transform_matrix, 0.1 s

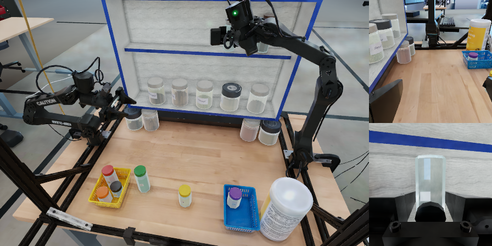R 223 -124 480, 95 24 -21, -25 97 -1, 48. L -1 239 257, -1 -98 -18, -100 1 1, 79. Camera -604 -89 740, 74 14 -66, 16 -99 -2
right matrix: -0.204 -0.250 0.947 0.223 -0.059 0.968 0.243 -0.124 -0.977 -0.007 -0.212 0.480; gripper: 0.048
left matrix: 0.004 -1.000 -0.008 -0.001 -0.180 0.008 -0.984 0.239 0.984 0.006 -0.180 0.257; gripper: 0.079

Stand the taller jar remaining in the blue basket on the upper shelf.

right matrix: -0.199 -0.253 0.947 0.236 -0.062 0.967 0.246 -0.124 -0.978 -0.010 -0.209 0.479; gripper: 0.027
left matrix: 0.003 -1.000 -0.007 -0.001 -0.180 0.006 -0.984 0.239 0.984 0.005 -0.180 0.257; gripper: 0.080
